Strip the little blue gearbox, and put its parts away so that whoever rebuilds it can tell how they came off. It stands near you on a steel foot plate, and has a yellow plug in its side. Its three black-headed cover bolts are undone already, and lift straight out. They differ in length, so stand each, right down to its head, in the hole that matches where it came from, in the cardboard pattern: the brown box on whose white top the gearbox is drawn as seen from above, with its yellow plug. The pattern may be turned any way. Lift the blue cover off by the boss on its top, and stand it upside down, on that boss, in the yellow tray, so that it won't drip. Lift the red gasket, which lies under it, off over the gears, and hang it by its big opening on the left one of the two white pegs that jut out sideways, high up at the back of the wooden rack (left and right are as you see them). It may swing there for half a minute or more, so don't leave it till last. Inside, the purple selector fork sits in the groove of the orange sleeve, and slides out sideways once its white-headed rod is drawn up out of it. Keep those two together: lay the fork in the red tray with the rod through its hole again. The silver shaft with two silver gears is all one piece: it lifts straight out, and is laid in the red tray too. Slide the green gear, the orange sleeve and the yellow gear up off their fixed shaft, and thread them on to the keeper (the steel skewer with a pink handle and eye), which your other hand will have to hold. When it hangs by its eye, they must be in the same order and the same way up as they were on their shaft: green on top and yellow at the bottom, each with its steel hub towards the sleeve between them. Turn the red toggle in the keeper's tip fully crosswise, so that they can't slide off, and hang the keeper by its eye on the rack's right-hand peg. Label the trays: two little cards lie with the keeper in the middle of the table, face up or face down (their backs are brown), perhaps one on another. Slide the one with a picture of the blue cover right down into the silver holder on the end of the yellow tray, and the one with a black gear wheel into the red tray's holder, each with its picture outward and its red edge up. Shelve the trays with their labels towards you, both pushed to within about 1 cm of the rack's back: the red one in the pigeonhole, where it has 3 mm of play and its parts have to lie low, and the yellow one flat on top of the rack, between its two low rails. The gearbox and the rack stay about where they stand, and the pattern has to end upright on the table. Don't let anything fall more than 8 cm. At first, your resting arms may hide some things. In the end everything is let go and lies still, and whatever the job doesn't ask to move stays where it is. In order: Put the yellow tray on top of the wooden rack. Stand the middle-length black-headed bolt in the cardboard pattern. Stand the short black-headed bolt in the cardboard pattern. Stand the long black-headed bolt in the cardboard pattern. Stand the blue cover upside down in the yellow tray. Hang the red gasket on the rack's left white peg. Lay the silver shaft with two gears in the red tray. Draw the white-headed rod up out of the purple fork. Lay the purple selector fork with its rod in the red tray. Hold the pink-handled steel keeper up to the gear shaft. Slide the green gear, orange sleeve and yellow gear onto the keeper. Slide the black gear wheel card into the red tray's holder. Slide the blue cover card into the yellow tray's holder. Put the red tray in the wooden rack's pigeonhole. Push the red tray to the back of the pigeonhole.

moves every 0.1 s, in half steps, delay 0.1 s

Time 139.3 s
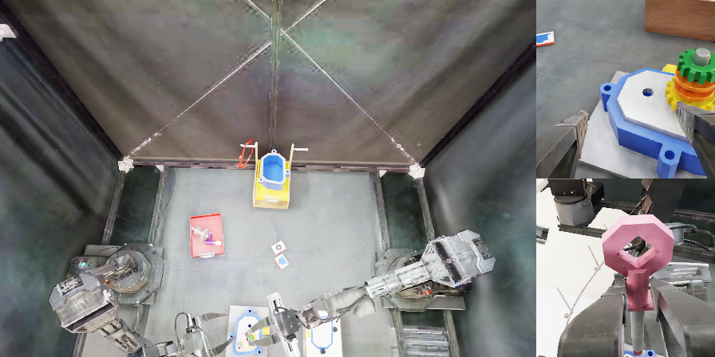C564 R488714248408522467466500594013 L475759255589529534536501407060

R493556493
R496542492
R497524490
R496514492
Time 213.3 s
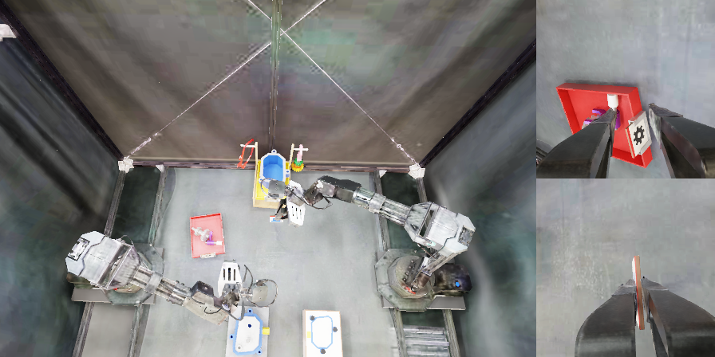C564 R508739339441579486502518598002 L474756299506577563504563422021

R486494596530506502499 L407508552512426452500
R493516559513506502499 L407508552512428452500
R496516529504504501499 L407508552515430452500
R497506515 L406508553516430450500
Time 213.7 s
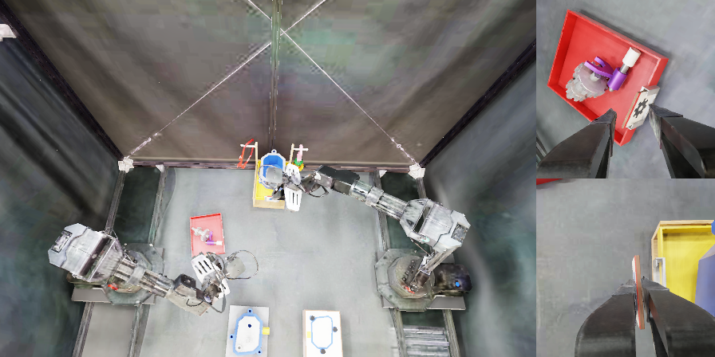C564 R507737353440580502503500600002 L458756308500573569558556441021

R497502510 L406508553520432448500
R497502510 L404510552520434448500
R497502510 L407508552520438451500
R497502510 L412508548520444451500
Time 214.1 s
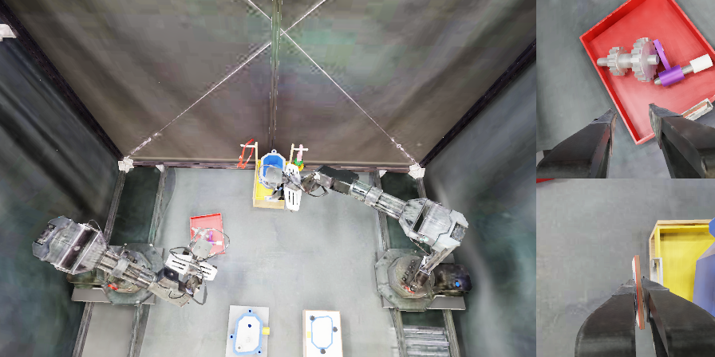C564 R506737353440580502503500600002 L443757317495567574593531479021

R499500509 L423508543519454459500
R498498506 L436506535518462468500
R498498503 L454506526514476480500
L466504520510486490500
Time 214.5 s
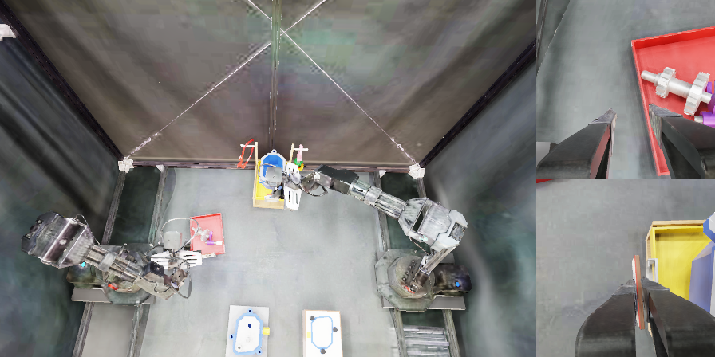C564 R506738354440580503504499600002 L431757323491563577600503508021

L484514513508492499500
L497524510505496503500
L512550511504500508500
L522570513504500508500
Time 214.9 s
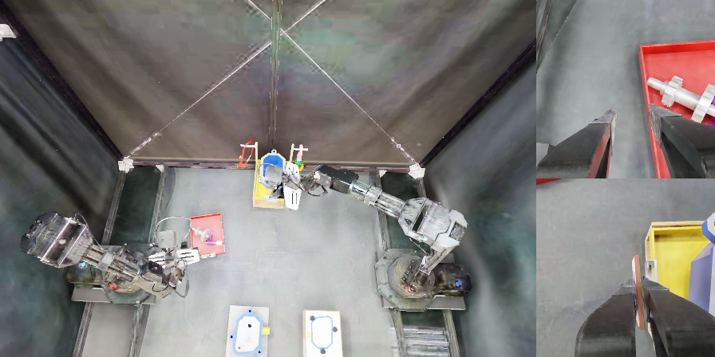C564 R506738354439579503504499600002 L430759324492562578599497513021

L521564512504498508500
L516548509504500508500
L508528506505500506500
L501514506505500506500
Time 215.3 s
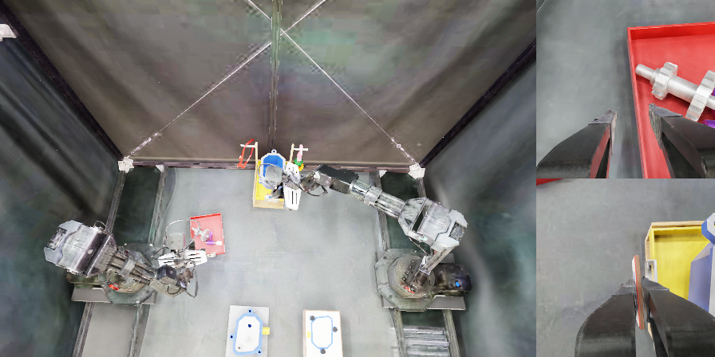C564 R506738354439579503504499600002 L433768326491561578599498513021

L497508505504498505500
L497506505504498505500
L495506504503498507500
L494506505503498507500
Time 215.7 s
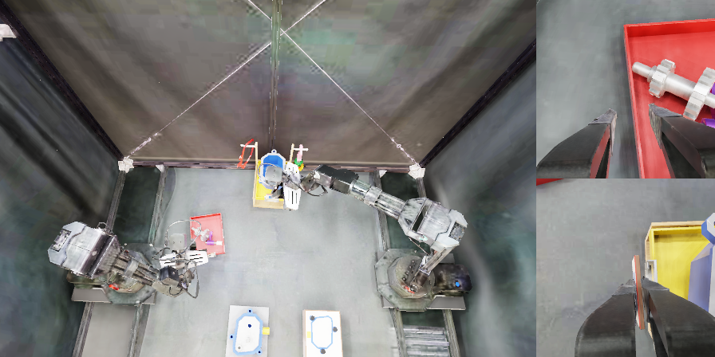C564 R506737354439579503504499600002 L434769326491561579599498513021

L497504505
L496502502
hold
hold
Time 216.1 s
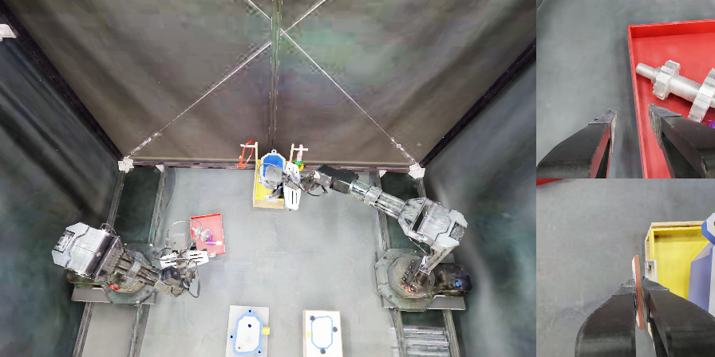C564 R506737354439579503504499600002 L433770326489560579599500514021

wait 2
R501506506
R501512513503502500499
R502520518
R504524522503504500499
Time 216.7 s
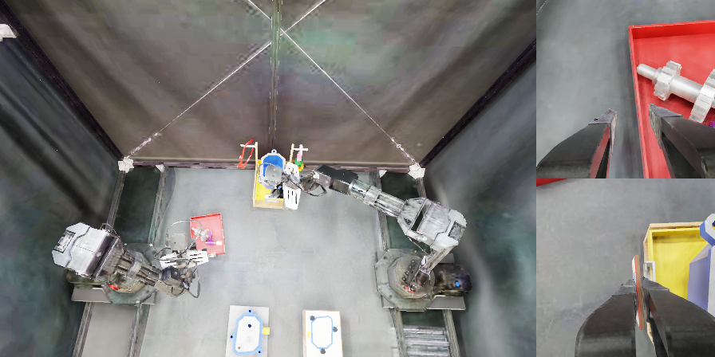C564 R506738355439579504505499600002 L433770326489560579599500514021

R506526519
R507524515
R508522506
R509518501
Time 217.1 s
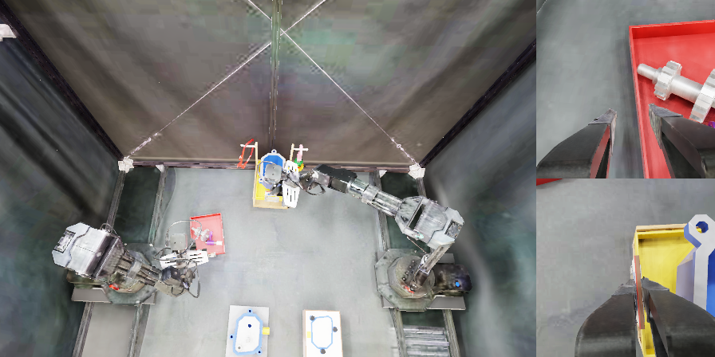C564 R505740358438578506507498600002 L433770326489560579599500514021

R508516499
R508514499
R508514499
R508514499
R507510500
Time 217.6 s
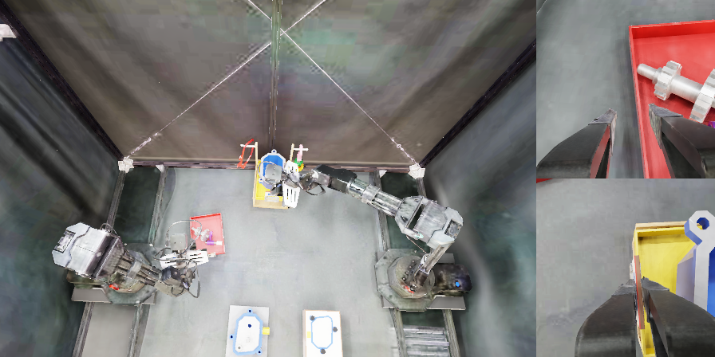C564 R506741358439579506507498600002 L433770326489560579599500514021

R503506500
hold
hold
hold
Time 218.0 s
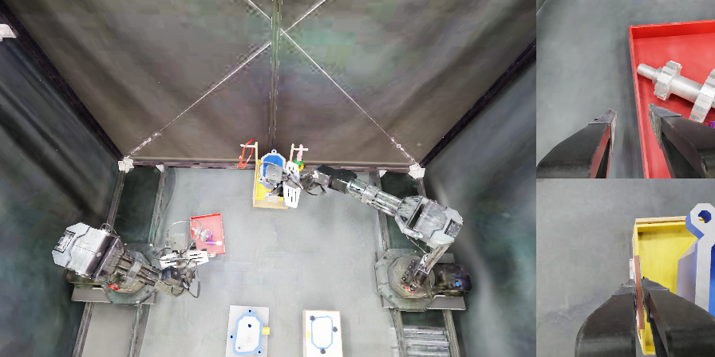C564 R506742358439579506507498600002 L433770326489560579599500514021

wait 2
R500502500
R502504501
R502508501
R502510501
R502508501
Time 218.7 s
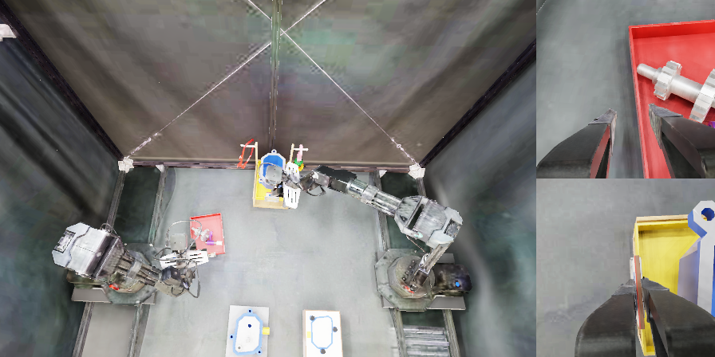C564 R506743358439579506506498600002 L433770326489560579599500514021

R500508500
R500506503
R502508501
R502508501
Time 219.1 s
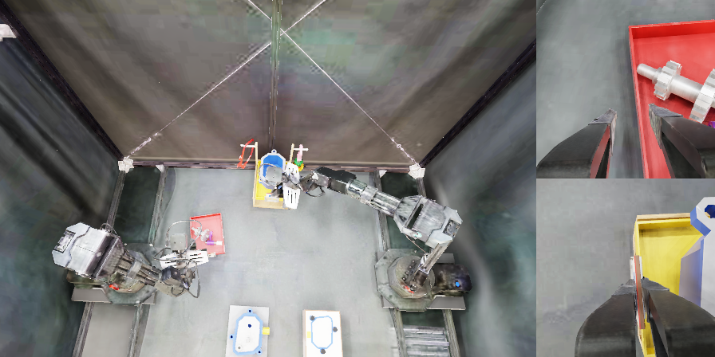C564 R506744358439579506506498600002 L433770326489560579599500514021

R500508503
R499508502
R500508500
R502510501
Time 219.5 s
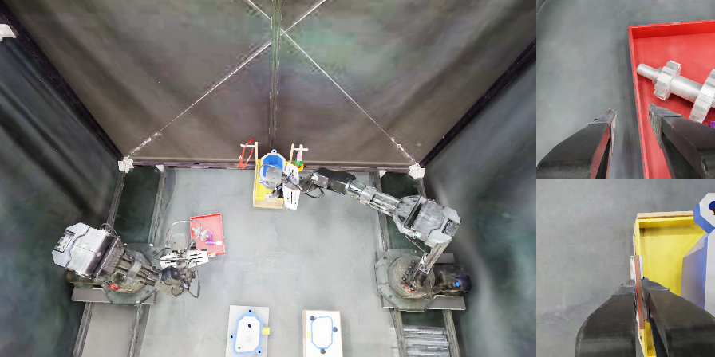C564 R506746358439579506506498600002 L433770326489560579599500514021

R500512500
R502514501
R502516501
R500514500
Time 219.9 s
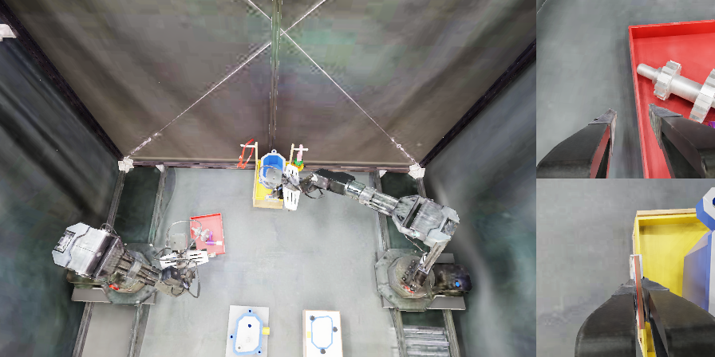C564 R506747358439579506506497600002 L433770326489560579599500514021

R501516498
R502518497
R502514497
R501508498
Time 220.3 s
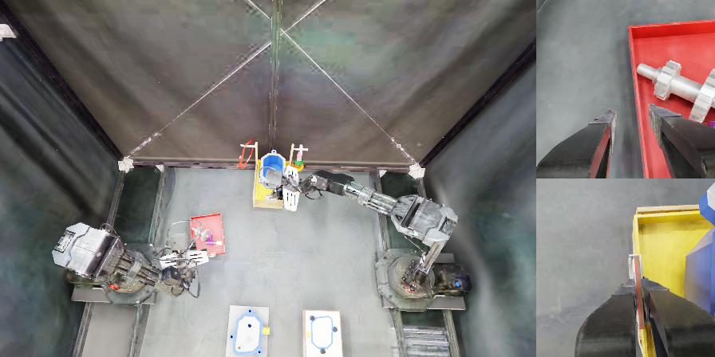C564 R506750358439579506507498600002 L433770326489560579599500514021

R501504498
hold
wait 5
R501502498498500499514 L504504498
R500502500500500500510 L509508494497496500500
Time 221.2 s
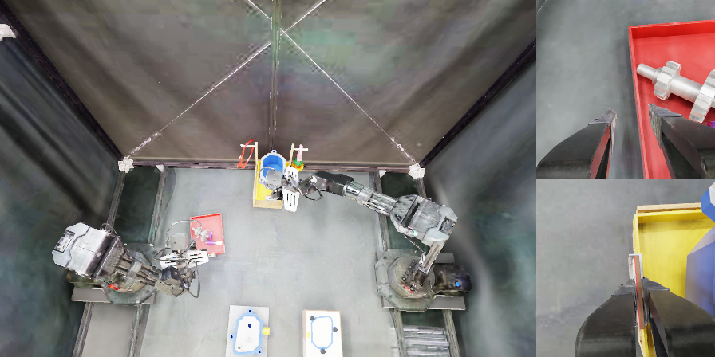C564 R506750358439579506507498600003 L433770326489560579599500514021

R506490499500500500506 L506522495
R509476501 L502534497
R516456502 L497538500
R523436502 L499536502
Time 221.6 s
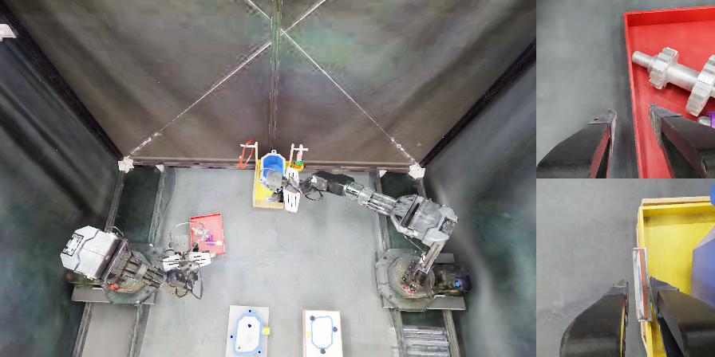C564 R508750357440580504505499600012 L435774325488561578599501515021

R521438505 L499524502
R515450506 L498510503
R508466506 L498504503
R503474507 L496502502
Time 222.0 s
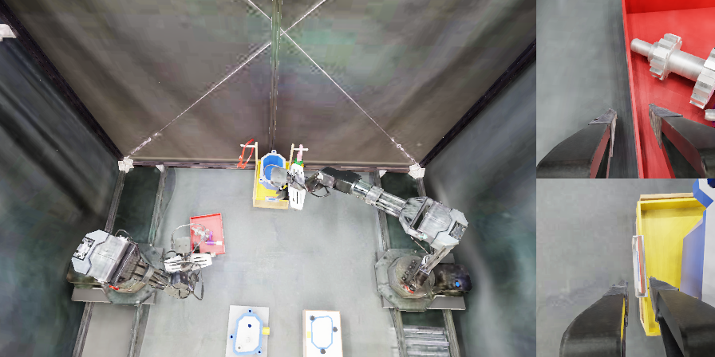C564 R511744357441580504505499600012 L435777325488561578599501514021

R500480507 L498502503
R497478508 L496500502
R497480508 L496500502
R500480507
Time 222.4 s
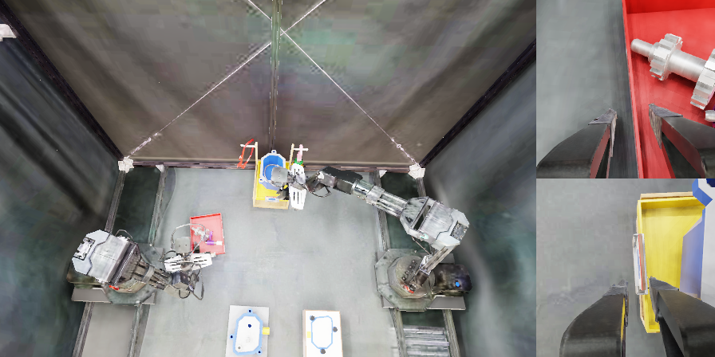C564 R511743357441580504505499600012 L435777325488561578599501515021

R498482506
R498488506
R497490505
R498494503
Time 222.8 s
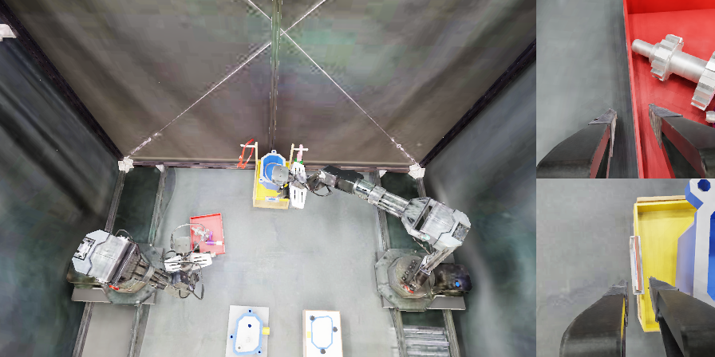C564 R511742357440580505506498600012 L435777325488561578599500515021

hold
hold
hold
L499500502500500500479
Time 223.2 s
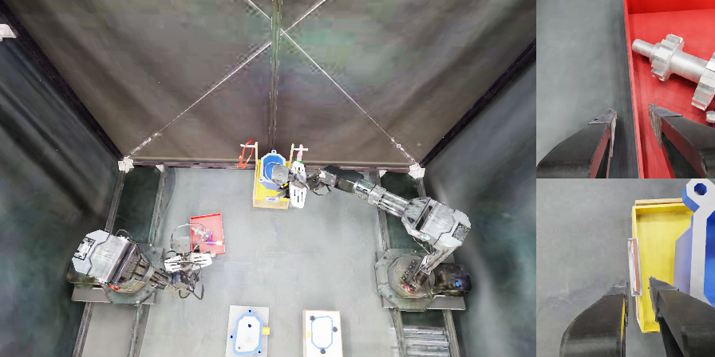C564 R511741358440579505506498600012 L435777325488561578599500515021

L499500502500500500479
L499500502500500500491
hold
hold
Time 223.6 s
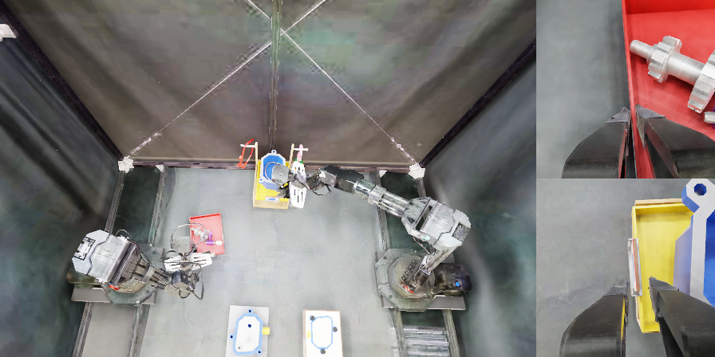C564 R511741358440579505506498600012 L435777325488561578599500515002

hold
hold
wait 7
R509494487498500499500 L501486498
R518492474498500496500 L501470498
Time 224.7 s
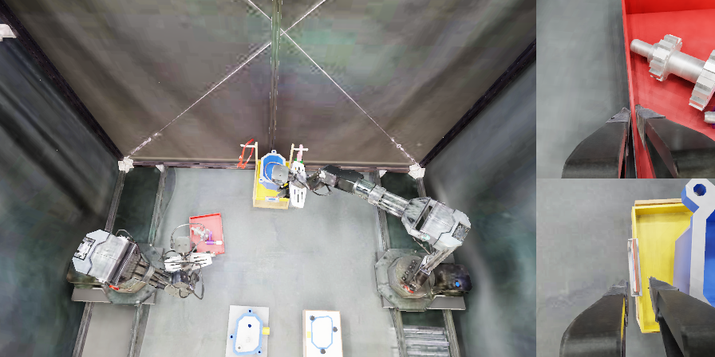C564 R511741358439579506506498600012 L435777325488561578599500515002

R549484444496498492500 L530456502
R572482416494496488500 L561450504498504499499
R589476391493496485500 L595462504497506498499
R600476380493494485500 L614474505498510496499
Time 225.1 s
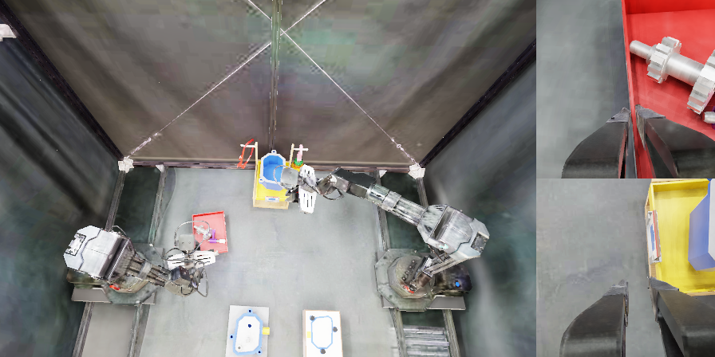C564 R520735349442581505508499600012 L440771326488561578599502514002

R601478378496492488500 L621484505501514498499
R602482381498492489500 L623488506502516501499
R588490400500494490500 L626488506502516501499
R573496414501492491500 L625486507503518500499
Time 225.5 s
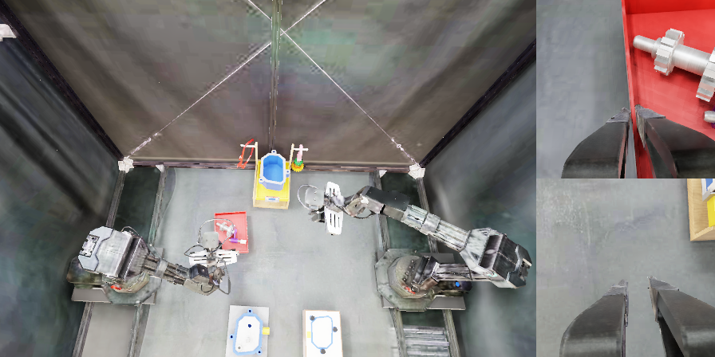C564 R537727330444583504506499600012 L460770327493562578600503507002

R552510444500494493500 L625486507506518499499
R535516461499494492500 L626486508506518499499
R518522478499496492500 L611492520504514498499
R509526487496498492500 L596496531504510498499
